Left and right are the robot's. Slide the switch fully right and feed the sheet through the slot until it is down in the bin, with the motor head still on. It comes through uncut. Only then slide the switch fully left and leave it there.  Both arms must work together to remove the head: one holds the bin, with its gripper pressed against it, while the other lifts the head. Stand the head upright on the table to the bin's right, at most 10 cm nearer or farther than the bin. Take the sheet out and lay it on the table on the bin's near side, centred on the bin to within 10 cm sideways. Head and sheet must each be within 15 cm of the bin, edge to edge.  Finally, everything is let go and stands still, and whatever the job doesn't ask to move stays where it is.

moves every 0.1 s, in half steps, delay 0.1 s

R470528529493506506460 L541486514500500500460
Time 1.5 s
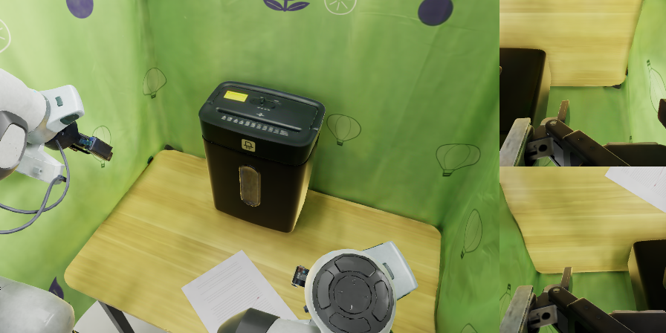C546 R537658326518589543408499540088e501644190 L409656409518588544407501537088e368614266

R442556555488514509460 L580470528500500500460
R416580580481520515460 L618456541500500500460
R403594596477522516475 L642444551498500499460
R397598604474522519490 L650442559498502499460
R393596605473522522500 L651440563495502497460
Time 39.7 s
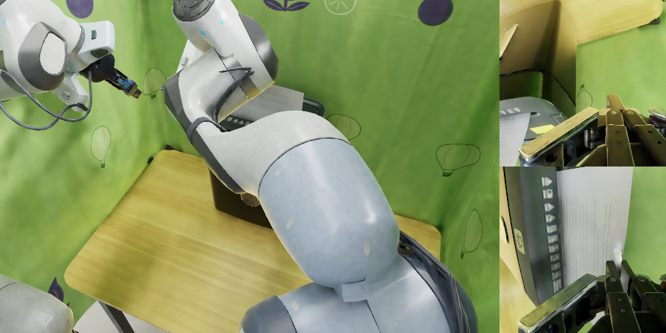C546 R504627434526579556531438572009e523592284 L431638443537584539426501567000e378592301

R484594517482494509492
R484584517484494508492
R483578515486494508492
R483572515487496506492
R483568513489496505492
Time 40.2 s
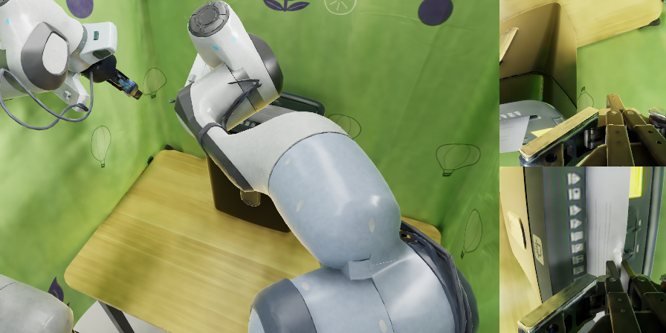C546 R504641435522584550534446577009e526593288 L431639443536585539427500568000e378592302

R482566511489496505492
R482548511491496505492
R482530511494496502492
R482518509496496501518
R482510509496496501518
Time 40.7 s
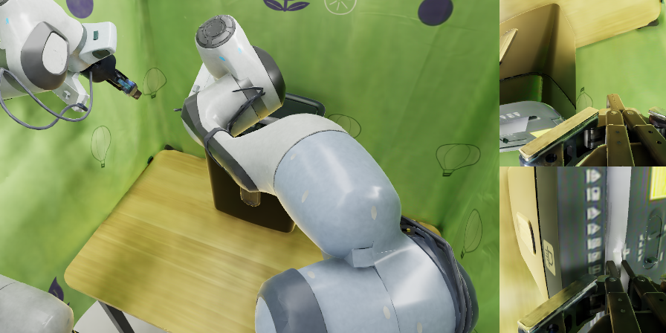C546 R504648435521586547534449579009e527594290 L430639443536585539427499568000e378592302

R482510509496496501518
R480508510496496501507
R480506510
R484502508
R492498510
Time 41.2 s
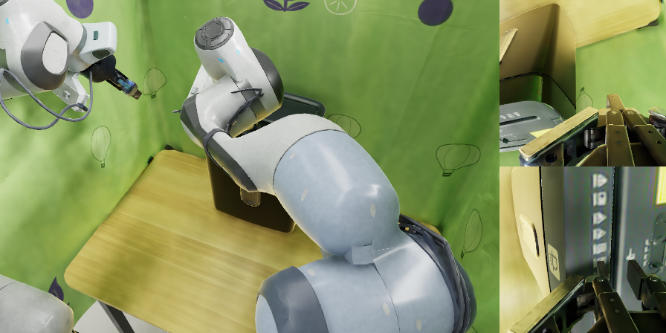C546 R502650435519587546534450580027e527594292 L430639443536585539427499568000e378592302

R498496509
R504494507
R505496505
R504498501
R510476489
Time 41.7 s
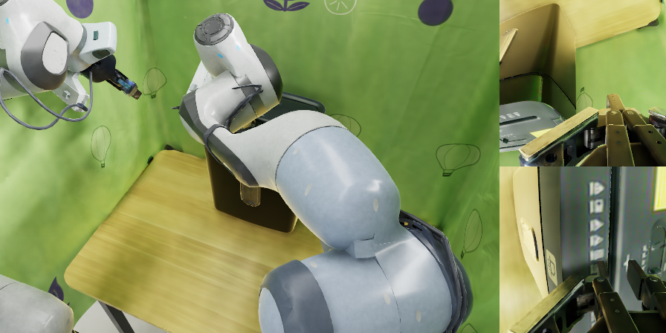C546 R502650437519587545534451580027e528595293 L430639443536585539427499568000e378592302

R515454477
R531434467502498499539
R543424453501496504539
R566432443502496506537
R585442438502494508524
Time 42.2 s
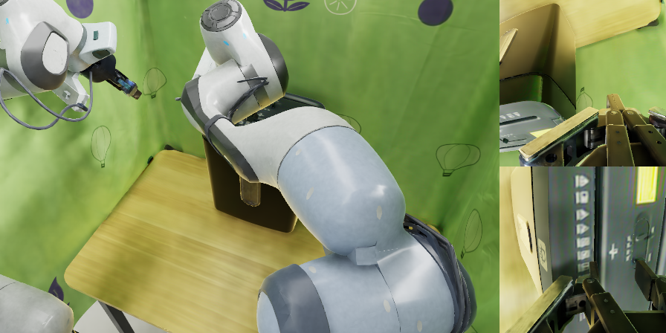C546 R506640435516587546533451581054e527593289 L430639443536585539427499568000e378592302

R589460437504494507512
R591470438506494509500
R592478440507496511500
R592478440507496511500
R592476442507496511500
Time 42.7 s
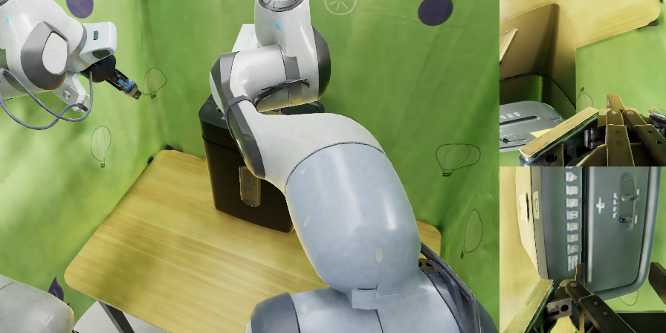C546 R521633429506588547532454582066e524591279 L430639443536585539427499568000e378592302

R590476443507494511500
R585476446507496511500
R562484454506498509500
R553486457506500507500
R541490458506498507500
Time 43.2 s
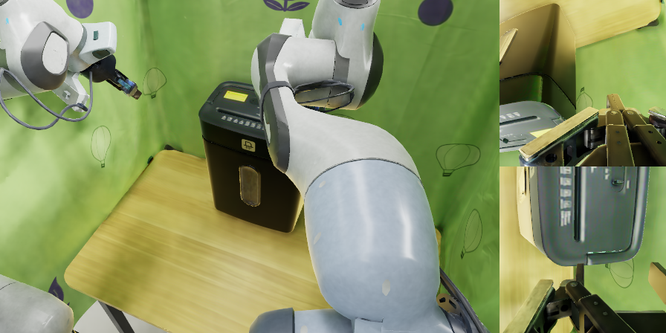C546 R536628424499587549531453583066e524590273 L430639443536585539427499568000e378592302

R538490457504498507500
R536490457504500507500
R533490460503500505500
R528492464503500505500
R524494465503500505500
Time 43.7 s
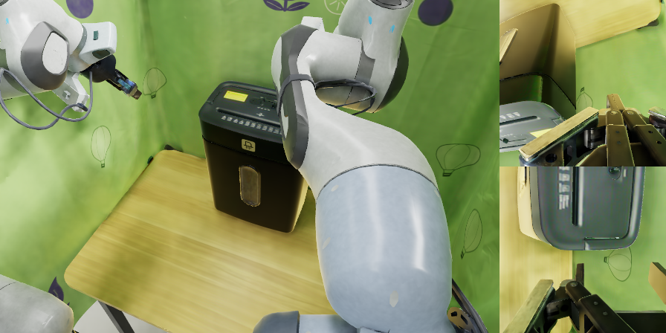C546 R542627421495586550531454583066e524589272 L430639443536585539427499568000e378592302

R522494465503502505500
R522494465503502505500
R520494466503502505500
R515494469
R511496470
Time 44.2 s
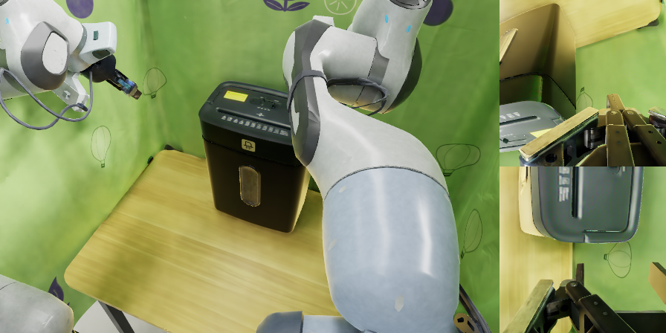C546 R545626420493586550531454583066e524589271 L430639443536585539427499568000e378592302

R507498473
R505498474
R505498474
R505498474
R505498474
R503498481
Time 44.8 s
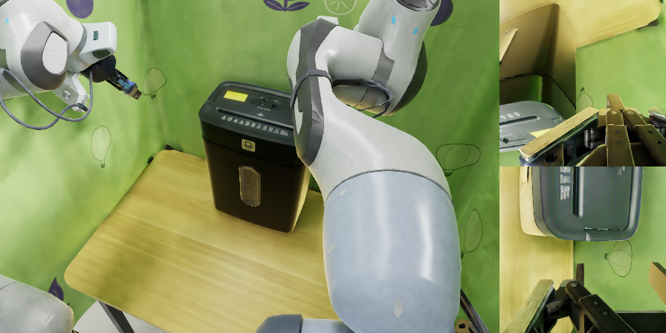C546 R546626418492586551532454583066e523589270 L430639443536585539427499568000e378592302

R499500488
hold
R499502504
R501502510
R501500512
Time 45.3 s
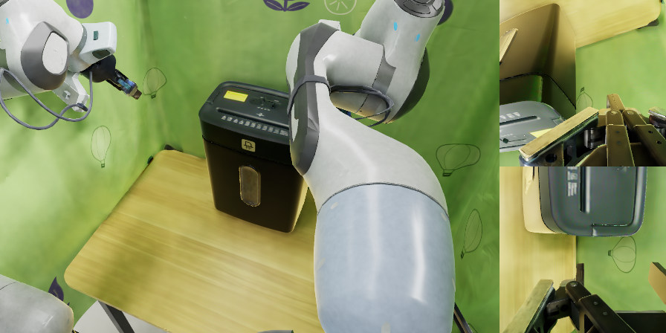C546 R545626415493586551533453582066e521589267 L430639443536585539427499568000e378592302

R501500510
R499500511
R500500508
R500500508
R500500508
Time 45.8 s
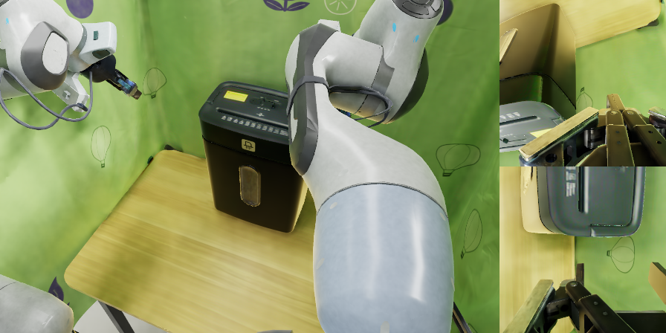C546 R545626416493585552532453582066e521589267 L430639443536585539427499568000e378592302

R500500508
R500500508
R500498506
R501496504
R501496502
hold
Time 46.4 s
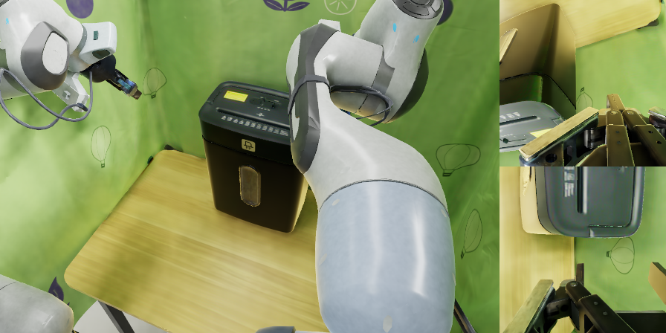C546 R546626417493585552532453582066e522589268 L430639443536585539427499568000e378592302

hold
hold
hold
hold
L532500502496496501539
L561498504494490502539
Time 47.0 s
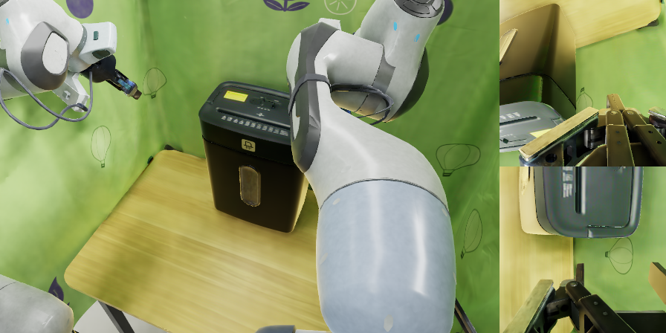C546 R546625417493585552532453582066e522589268 L431639443536585539427500568000e379592302

L586498510493486504539
L573496516495488505526
L571492527496488507514
L571490533496486507500
L580490535496484507500
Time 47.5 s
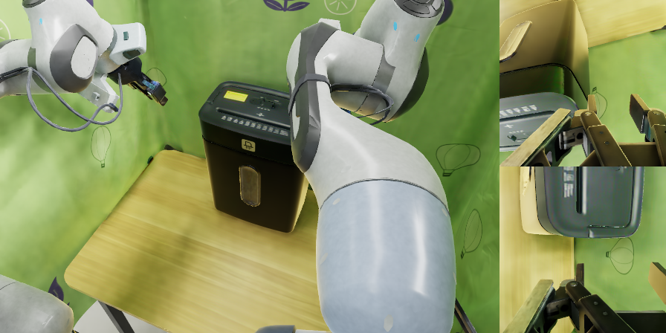C546 R545626417492585552532453582066e522589268 L446640441532587537422502563039e383591305

L563490533498488507500
L567490534496488507500
L567490534496486507500
L577490533494484508500
L562490529494486508500
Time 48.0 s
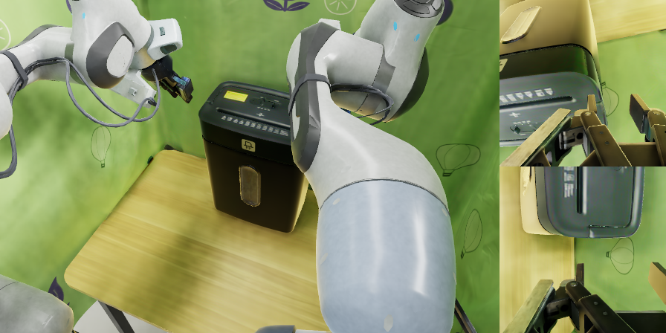C546 R545626417492585552532453582066e522589268 L461640443527589536418502557039e388589313

L564490531494486508500
L566490532494486508500
L577488533492484508500
L560490532494486508500
L567490534493486506500
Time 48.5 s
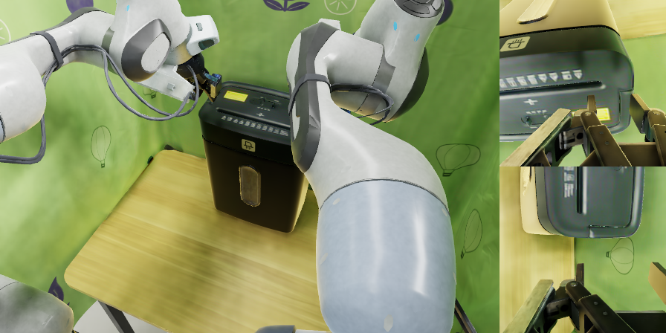C546 R545626417492585552532453582066e522589268 L476640444521591535413502550039e393589322

L569490535493486506500
L580490535492484508500
L564490531493488506500
L571494533493490506500
L576500536493490506500
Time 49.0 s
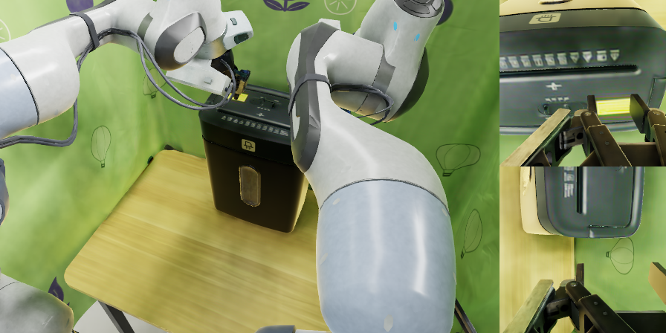C546 R545626417492585552532453582066e522589268 L489640446516593532410501543039e400591334

L571500533493490506500
L582508534491492506500
L584514538489496505500
L589520540487496506500
L588524543487498506500
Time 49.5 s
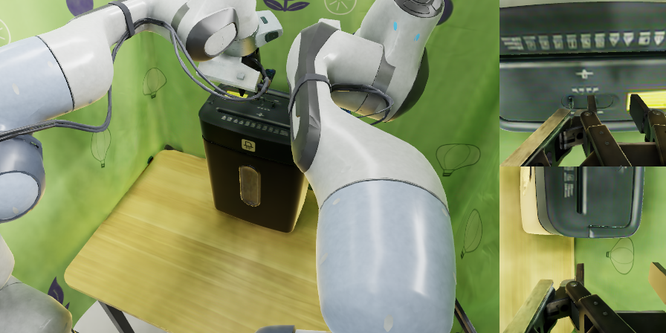C546 R545626417492585552532453582066e522589268 L503643447512596527408500540039e408596347

L567518540491498505500
L558516538493498504500
L549512535493498504500
L541506530495498503500
L530508527
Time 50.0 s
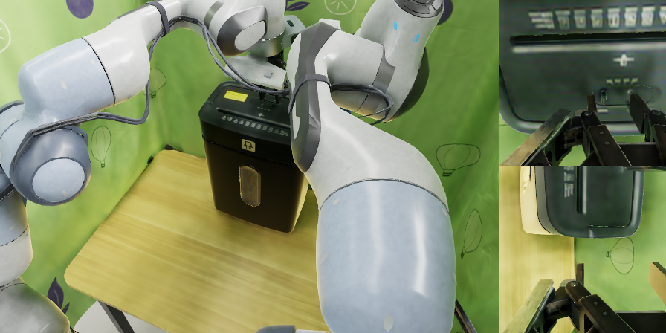C546 R545626417492585552532453582066e522589268 L514648450509597521409500541039e417604359

L517514524
L504510522
L496510518
L496508518
L496508516
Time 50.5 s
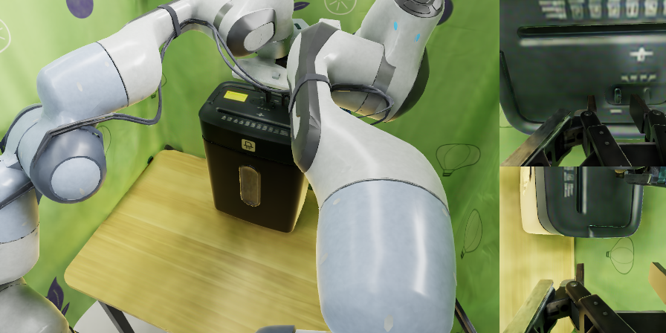C546 R546626417492585552532453582066e522589268 L516650451509598519409501540039e420607362

L496514516
L496518516
L496520516
L494516516
L494512516
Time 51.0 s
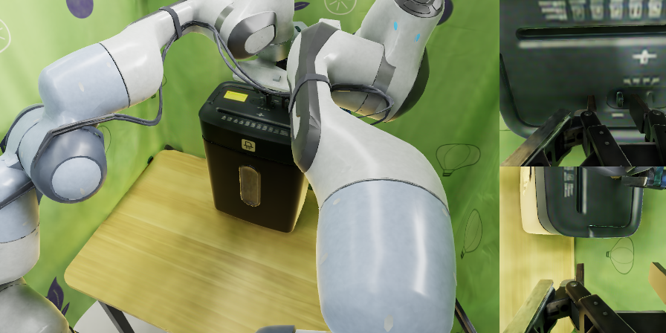C546 R546626417492585552532453582066e522589268 L517653451509598518409501540039e420607362

L493506519
L493504519
L493502519
L491502515
L494502510
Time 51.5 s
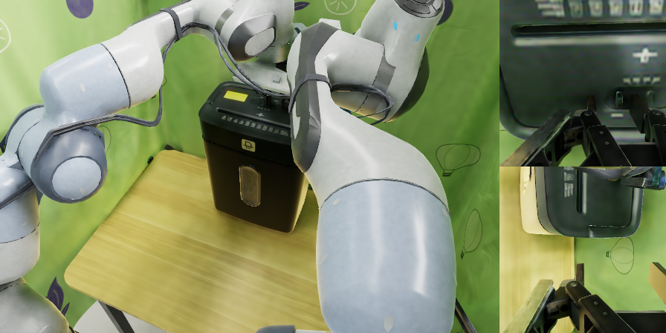C546 R546626417492585552532453582066e522589268 L516653453509598520408500540039e420607362

L495502505
hold
hold
hold
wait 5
L499498498500500500460
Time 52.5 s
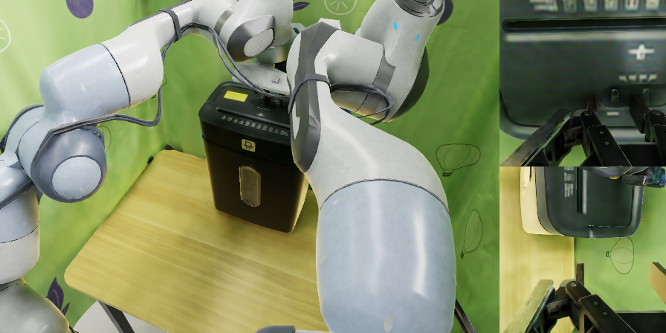C546 R545625417493585552532453582066e522589268 L516654454509597520408500540039e420607362

L499498498500500500460
L498498499500500500461
L498498499500500500476
L501500498500500500492
L505498497499500498495
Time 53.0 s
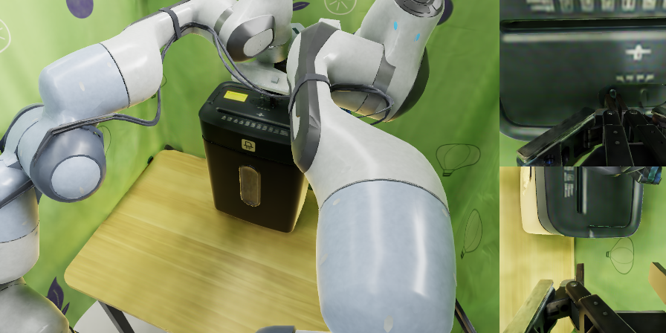C546 R545625417492585552532453582066e522589268 L515654454508598521408499539005e420607362

L505498497499500498495
L505498497499500498495
L503498497
L503498497
L503498497
L503498497
L496498501
L488498503
L481498507
L473498509
L466498513
L460498515
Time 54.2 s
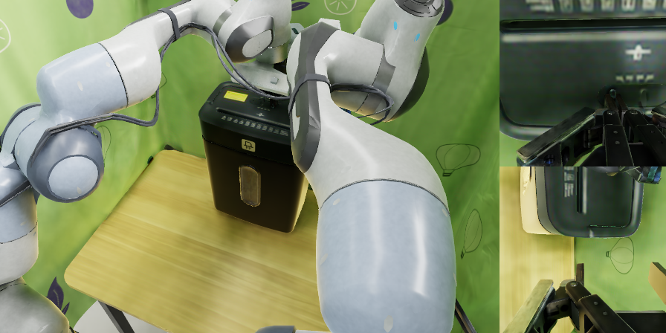C546 R545625416493585552532453582066e522589268 L515653454509597522408500539005e419606362

L457498516
L457498516
L457498518
L457498518
L459498515
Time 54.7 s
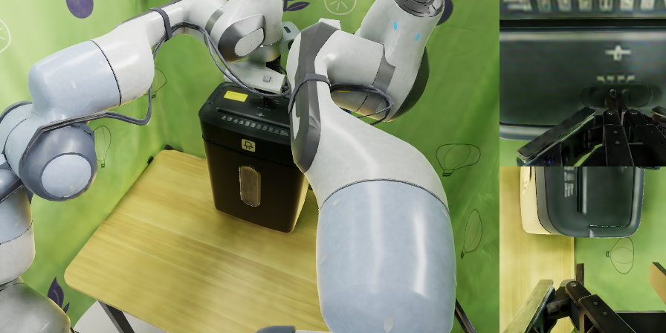C546 R545625416493585552532453582066e522589268 L510653456509597522408500538005e416605361

L460498515
L464498514
L464498514
L464498514
L464498514
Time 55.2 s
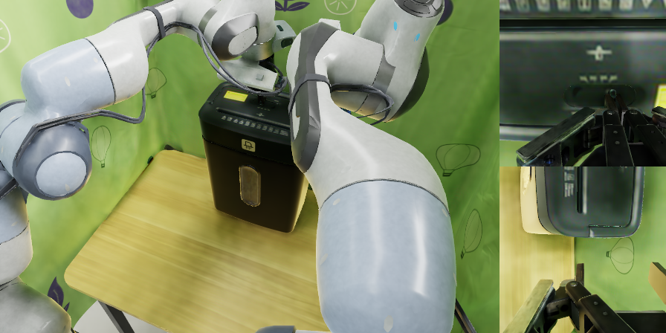C546 R546626416493585551532453582066e522589268 L507653458509597522407500538005e415604360

L470498512
L473498509
L477498508
L479498508
L481498507
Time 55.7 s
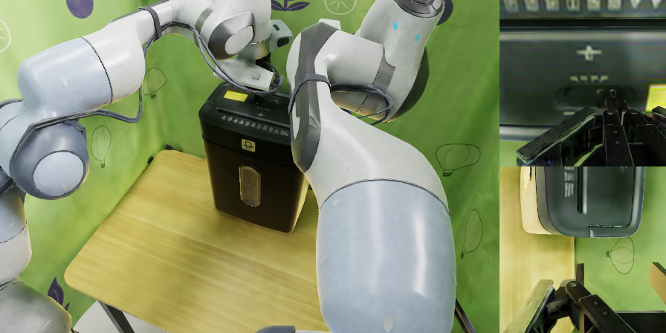C546 R545626416493585551532453582066e522589268 L505653458509597522407500538005e414603360

L481498507
L481498507
L481498507
L481498507
L481498507
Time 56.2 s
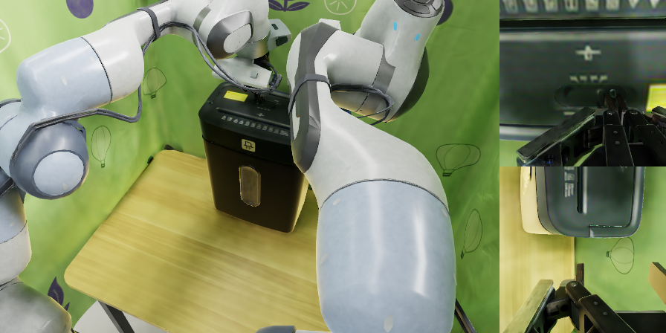C546 R545626416493585551532453582066e522589268 L505653458511597520408502539005e414603360

L481498507
L490496503
L501494498
L501492498501500504530
L503488497501500504530
L499470498501500504530
L499454498499500504519
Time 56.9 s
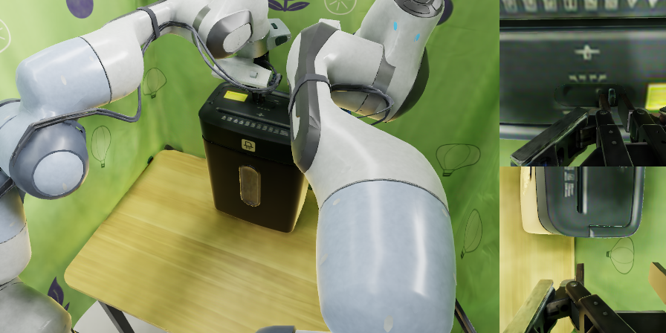C546 R545626416493585551532453582066e522589268 L505652458511597521408502539029e413603360

L482456503498500507537
L468462513495502505531
L448480524493502506530
L434494530489502507518
L425502530487500506505
